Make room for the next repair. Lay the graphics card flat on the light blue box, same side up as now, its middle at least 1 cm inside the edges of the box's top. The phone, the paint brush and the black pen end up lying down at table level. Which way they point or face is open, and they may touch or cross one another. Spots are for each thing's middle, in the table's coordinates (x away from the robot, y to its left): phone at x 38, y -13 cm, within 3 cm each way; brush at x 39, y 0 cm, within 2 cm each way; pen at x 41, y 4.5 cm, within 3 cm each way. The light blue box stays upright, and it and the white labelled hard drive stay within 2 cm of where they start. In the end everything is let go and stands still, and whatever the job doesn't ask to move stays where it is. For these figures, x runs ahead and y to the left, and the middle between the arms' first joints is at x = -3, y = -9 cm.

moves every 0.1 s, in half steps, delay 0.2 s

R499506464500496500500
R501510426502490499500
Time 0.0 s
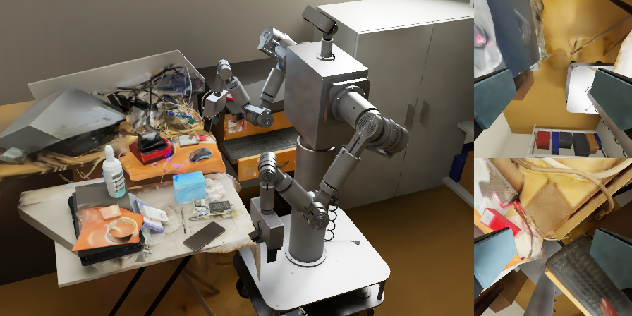C534 R472793734480598493534514593082e520775728 L525787534501600498465503594082e564761545

R511514397502484499500
R515518384502482499500e535498476
R521520378500480497495e523502497
R523518387503480497495
R523518387503482497500
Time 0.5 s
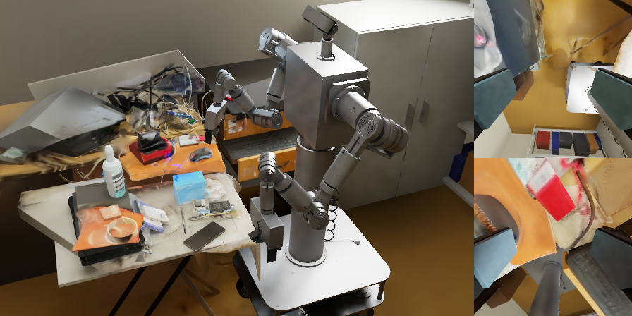C534 R473797711481598491525514596081e526774722 L524787534501600498465503594082e564761545

R521518384502482499500
R519518385503482500500
R519516385503482500500
R517516385502482499494
R515516384502482499494
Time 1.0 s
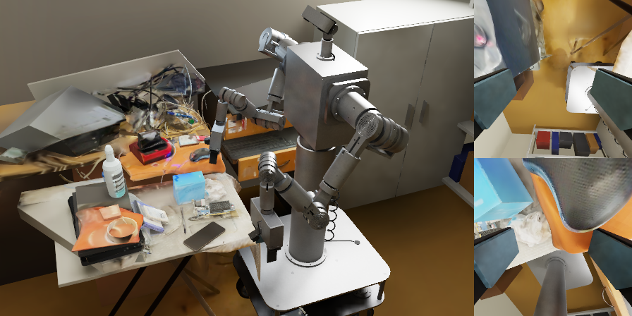C534 R478802681484598490510511599078e524772719 L524787534501600498465503594082e564761545

R514516385503482500495
R514514385503482500500
R512514386503482500500
R509514386503482503500
R503532425503488503500
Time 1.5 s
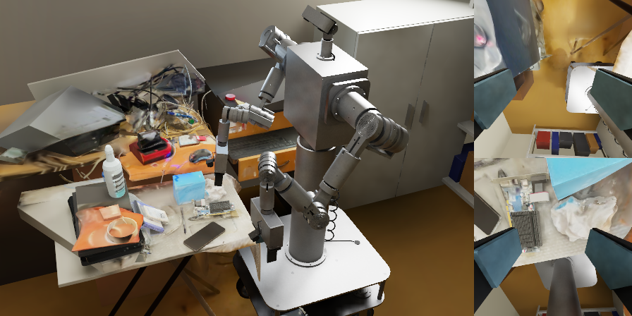C534 R483807650489599488495511599071e512761713 L524787534501600498465503594082e564761545

R495552465504494505500
R499534486
R496506498
hold
hold
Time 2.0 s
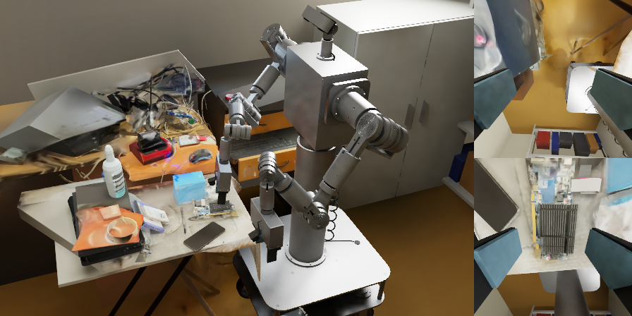C534 R485815635489599489487510599071e503747705 L524787534501600498465503594082e564761545

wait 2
R487522500
R474542503500502500500
R482544507
R495540504
R501532502
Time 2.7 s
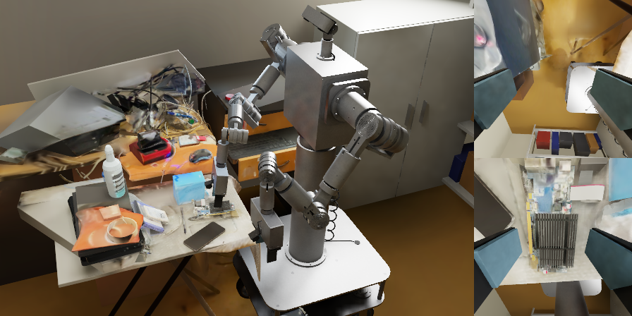C534 R481820635488599489488510599071e503747705 L524787534501600498465503594082e564761545

R500524500
R500512500
hold
R498500501500500500473
R500500500500500500473
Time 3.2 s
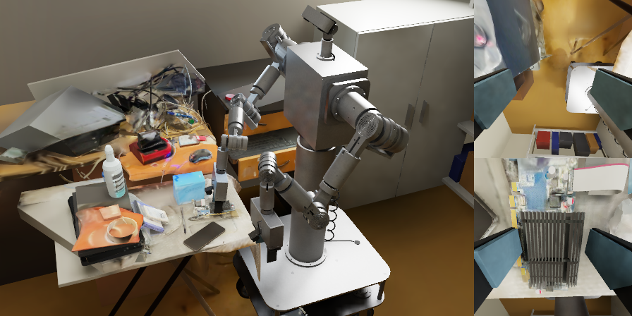C534 R481827635489599489488510599071e504747704 L524787534501600498465503594082e564761545

R500500500500500500486
R500500500500500500486
R500500500500500500487
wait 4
R500466500 L471506519497496505500
R500432500 L444514539495492512500
R494404499501498504490 L422520557493488516500
R491388502504494507490 L410522564490486519500
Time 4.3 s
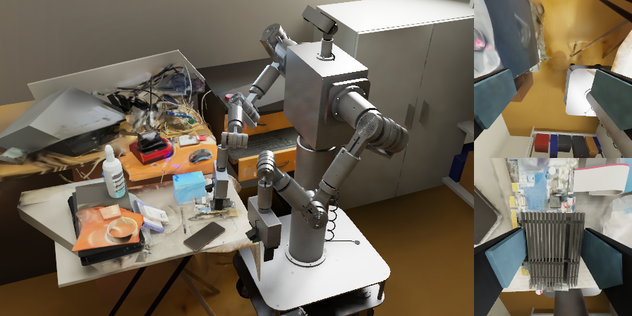C534 R482822636489599490488509599058e502746705 L520788536498600496463503593082e563762548

R470392517504494507490 L411524571491488520500
R449402532504494505490 L413526574491486520500
R424436550505494506490 L425526585490486519500
R410466561504494507490 L434526596490486519500e495508551
R410498567505496506490 L441528601491486520500e496506545
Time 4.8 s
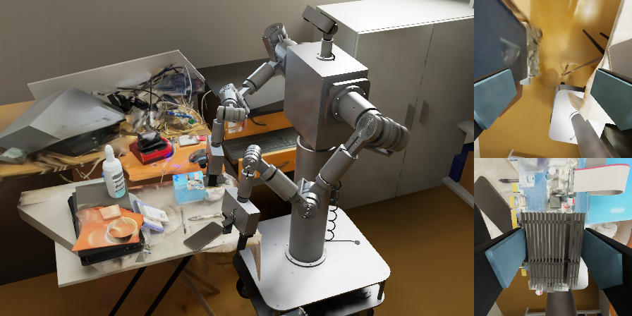C534 R474796641485599493483505598058e493737708 L497794554480597485449503586082e559764562

R414516563505498506490 L447530599490488519500
R447532539 L448530603490488519500
R478540518 L449528605490486519500
R497534505 L449526605490486519500e478478552
R498526501 L448526603491488520500e470466548
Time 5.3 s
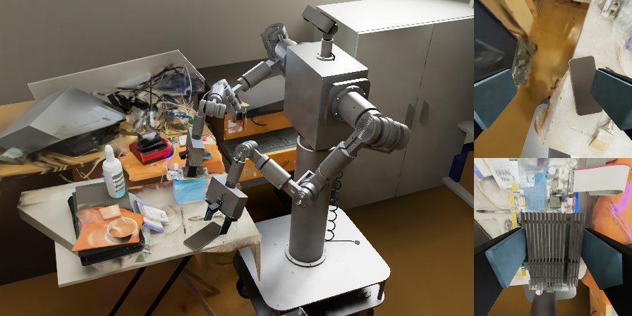C534 R455798655480598496480500598058e486738718 L481801579465590472437500578082e557765578

R500512500 L463540565493494514500
L482558538497496505500
Re506506495 L495538512
Re508506494 L498506501
hold
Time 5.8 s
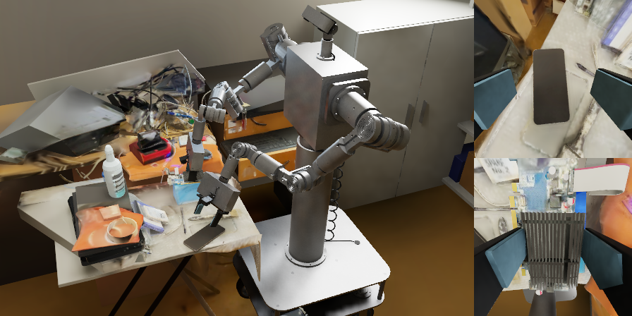C534 R454803655480598496480500598058e487740718 L472812598458583464431496572082e553760588

hold
hold
hold
hold
hold
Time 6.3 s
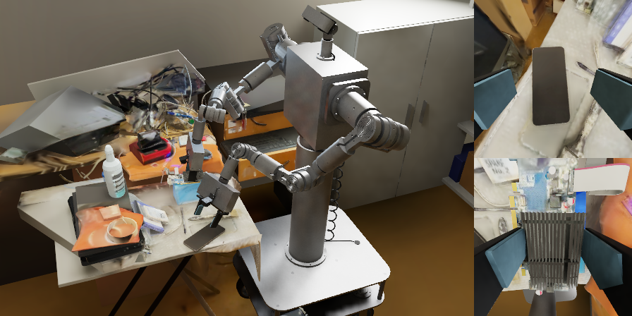C534 R455803655480598496480501598058e488741718 L472813598458583464431496572082e553760588

R500500500500498500514 L500532497497504500500
R500500500500498500513 L499564493495506497500
R500500500500500500507 L504566492496504495500
L502554496497504497500
R500486500 L502538499
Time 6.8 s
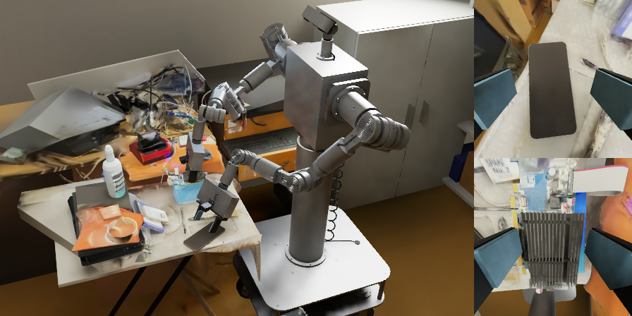C534 R455803655480598495480500598070e488741718 L471820597457583463433498574082e553761588

R500470500 L502526499
R499464498 L500514500
R499464498
R499478498
R500494500e505502493
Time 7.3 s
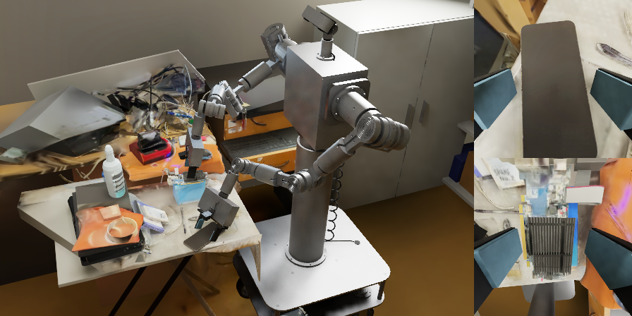C534 R454797656480598496479500598070e486739718 L471828597458583463434500575082e554761588

Re506506495
hold
hold
hold
hold
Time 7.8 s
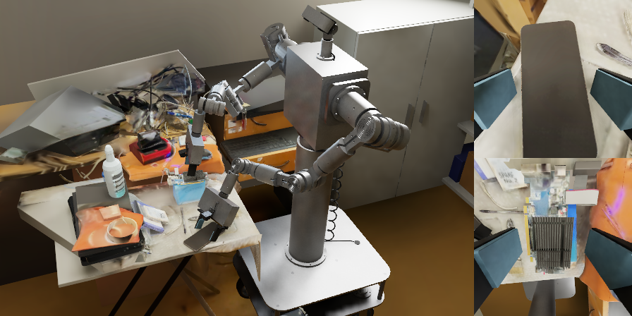C534 R454795655480598495480501598070e486738717 L471828597458583463434500575082e554761588

L500504500
L500506500
L500504500
L500504500
L500504500
L500500500
hold
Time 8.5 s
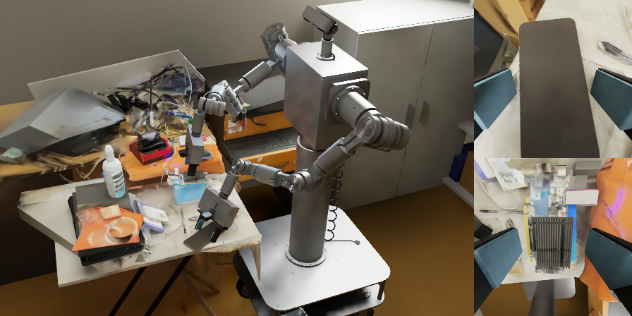C534 R454795655480598495480501598070e486738717 L471829597458583463434500575082e554761588

hold
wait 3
L500498500500500500476
L500498500500500500476
L500500500500500500485
L500500500500500500485
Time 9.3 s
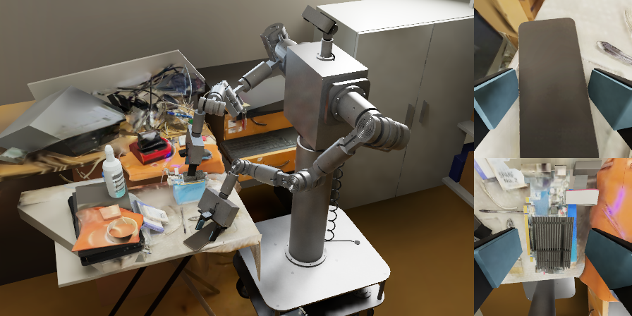C534 R454795655480598495480501598070e487739717 L471829597458583463434500575074e553761588

L500500500500500500485
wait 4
L500474500
L500446500
R534492490498498510500 L480430491505516493490
R567484481495494519500 L465426482508530488490
R594490466490488526500 L453428469510536487490e469466453
R606494456488486533500 L448436468512540483490e458448452
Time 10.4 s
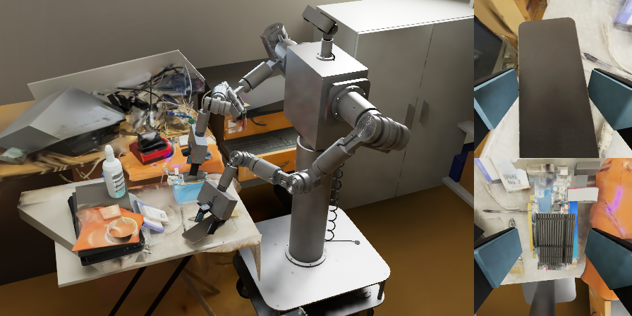C534 R459794654475597494479500598070e488741717 L469818597459586469441501580074e551759584

R595526439490486535500 L454446473510534484490
R578554425490486532500 L461452475507528489490
R566568422490488532495 L480474485503514495490
R557574422490488532495 L492490494
R540578448497492521500 Le495492488
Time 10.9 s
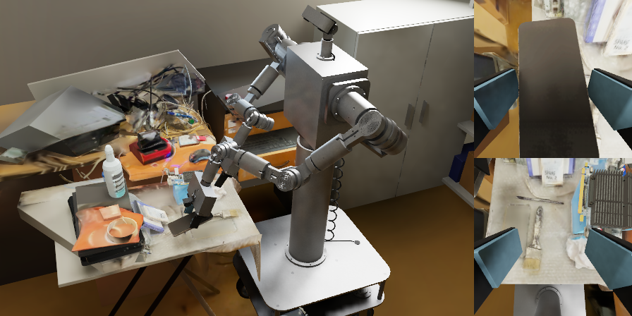C534 R481800639448583481468501595069e501752712 L459805590464593488468500595074e543747574

R522578474499496511500 Le496492485
R508542491
R503512500
hold
hold
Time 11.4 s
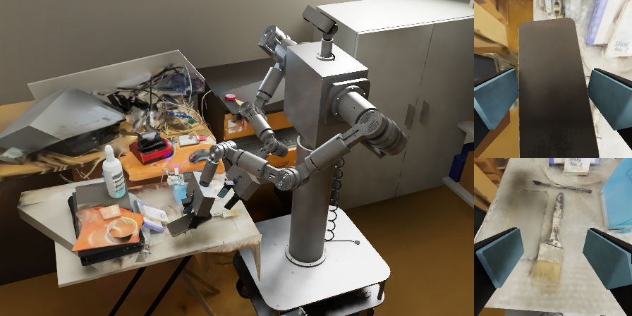C534 R488816629438575475463500593066e514758707 L459804589465593488468500595074e542746572

hold
hold
hold
hold
hold
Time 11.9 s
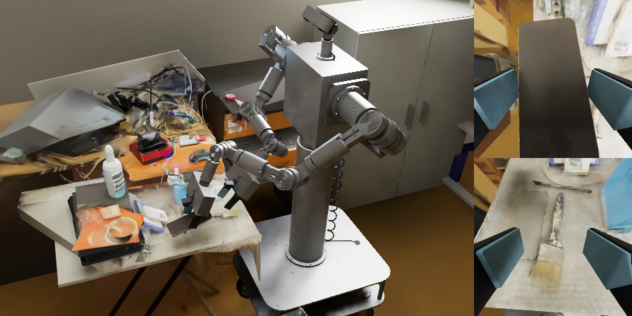C534 R488816629438575475463500593066e514758707 L459804590464593488468500595074e541745572

R499528493502490493500
R501554486505480488500
R498552494506488492500
R496540498503496497500
R500532500
R501524502
R500512500
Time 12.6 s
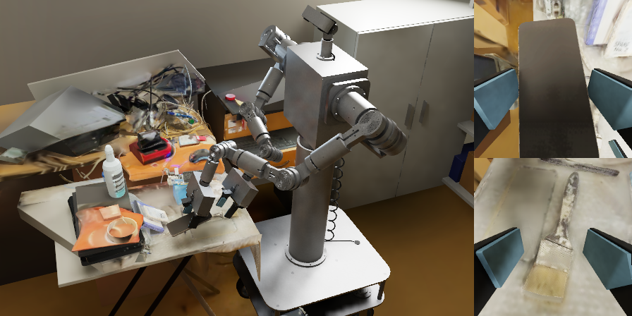C534 R488826627445579472454500589066e514758708 L459804590464593488468500595074e541745572

hold
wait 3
R500502500
R500504500
R500500500
R500500500
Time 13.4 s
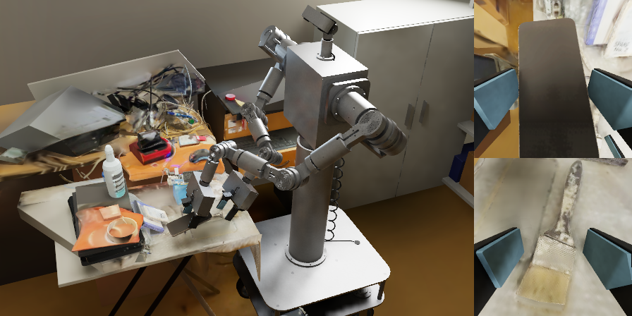C534 R488829627445579472454500589066e515759708 L459804590464593488468500595074e541745572

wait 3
R500498500
R500498500500500500463
R500500500500500500463
R500500500500500500477
R500498500500500500484
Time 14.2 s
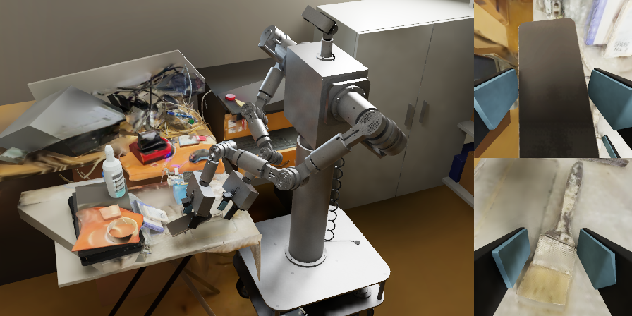C534 R488829627445579472454500589048e515759708 L459804590464593488468500595074e541745572

R500498500500500500484
R500500500500500500484
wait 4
R502470496500498500490
R503440495
R521454459500474500490
R540478426499450498490
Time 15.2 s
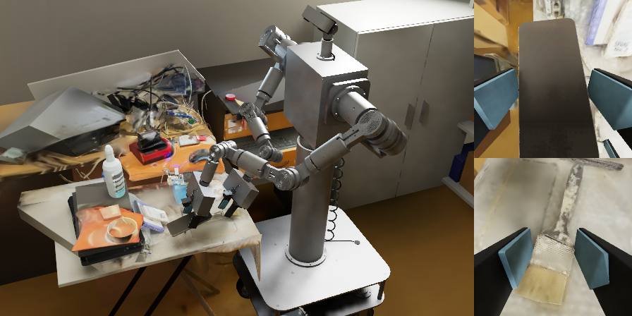C534 R489825627446579472454500589045e514758708 L459804590464593488468500595074e541745572

R538500433500456500490
R528514449500468500490
R515528474500484500490
R502536496
R501532502
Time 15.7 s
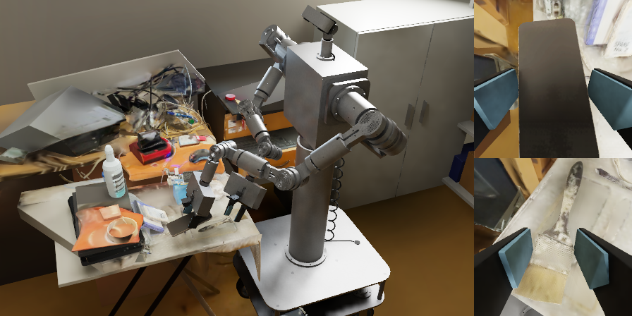C534 R496822612458579456428500569045e512755705 L459804590464593488468500595074e541745572

R500524500
R500512500
hold
hold
hold
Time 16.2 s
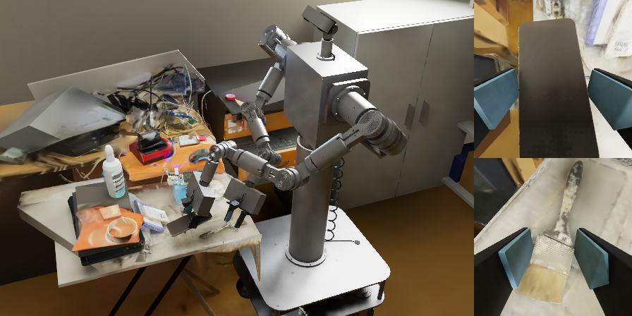C534 R496828612458579456427500569045e515756705 L459804590464593488468500595074e541745572

R500500500500500500516
R500500500500500500516
R500500500500498500509
hold
hold
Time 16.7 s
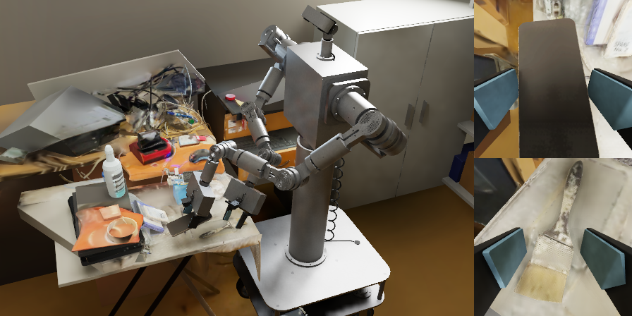C534 R497828612458579456427500569060e514756705 L459804590464593488468500595074e541745572

hold
R501468502
R500436503
R484422531502508493500
R472420560505516488500
R465424573507518486500
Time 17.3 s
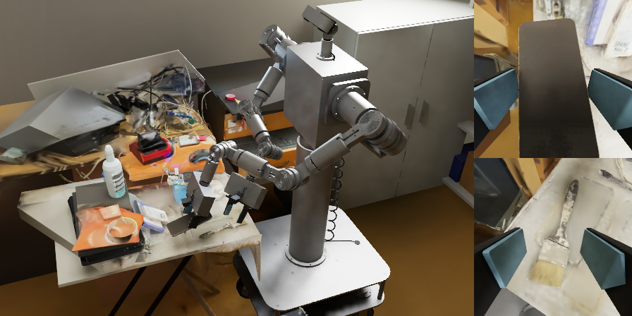C534 R497819613459580456428501569060e510754706 L459804590464593488468500595074e541745572

R463428577509518485500
R459432583510518484500
R461436584509518485500
R459446588509518485500 L514508530501508504490
R456456594509518485500 L530518561499516508490
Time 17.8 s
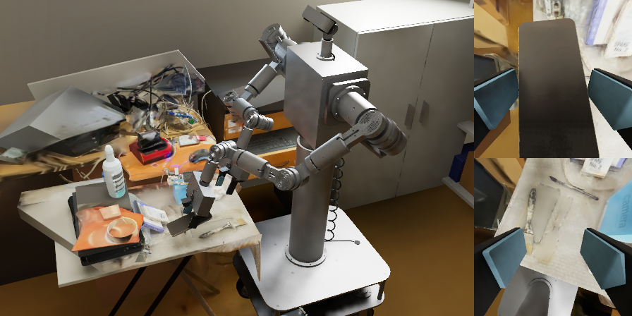C534 R488800634464588470441503581060e496749715 L459804590464593488468500595074e542746572

R454466598509520485500e478512552 L544530585498522510490
R455472599509520485500e485518551 L550532599499528511490
R458476600509518482500 L553536604499530511490
R455474599509518482500 L553534604499528511490e558562545
R454472601509520485500 L553534604500528513490e564562556
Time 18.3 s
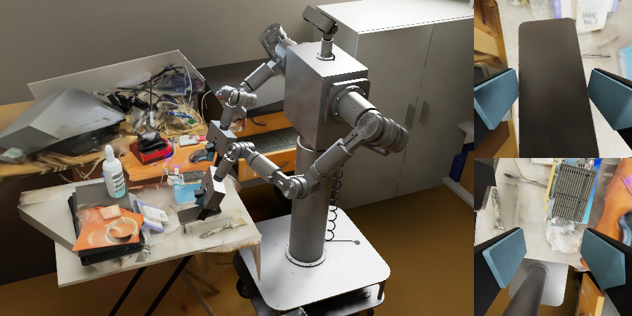C534 R476791660473595484457503590060e488749728 L468809609454589495487499599074e550757575

R454472601509520485500e489506543 L555536608502528512490
R461476584507516486500e497510531 L546540584499522508490
R471482568505514488500 L532540564498516507490e550532542
R484490537502508496500 L518546534500508503490e545526538
R495496509 L509550511
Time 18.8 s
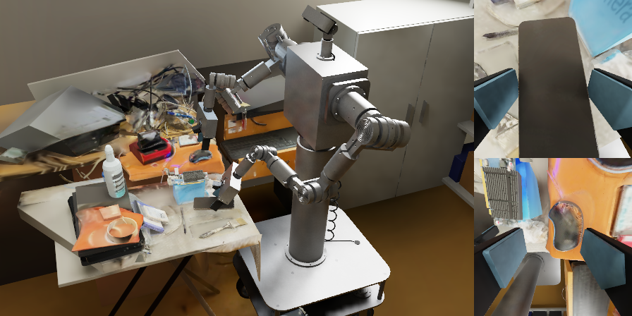C534 R466784685485599495472501596060e484749739 L479819633445583505510500600074e563770585

L503538500
Re510510490 L502526499e521508519
Re510510490 L502512499e518508519
L504506502
hold
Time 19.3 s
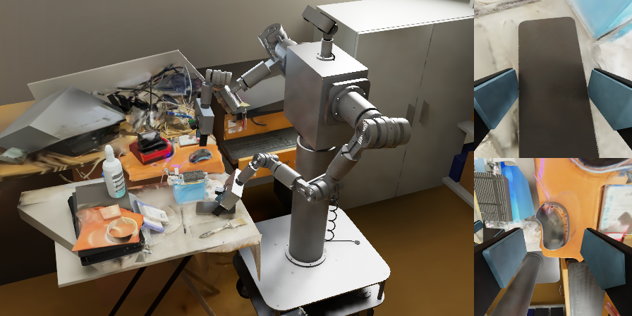C534 R464783689486599496475500597060e483749741 L481828636445583507512500599074e570773591

hold
hold
L500500500498500501514
L500500500498500501509
L500500500500500500505
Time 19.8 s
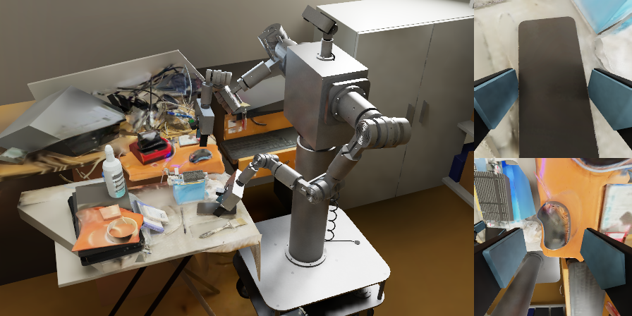C534 R464783688486599496475501597060e484749740 L481829636445583506512500599075e571774591

hold
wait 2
L499466498500502500500
L496432495500504500500
L464434465504524507488
L434450435506542513488e473494405
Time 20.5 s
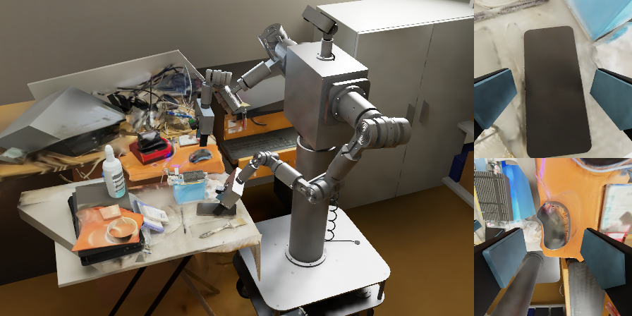C534 R464783688486599496475501597060e484750740 L481824635444583506513501599082e570773589

L422464409504546515483e467480385
L420466410507546515487
L418468404506546513482
L418468404504548515486
L439498429503532513490
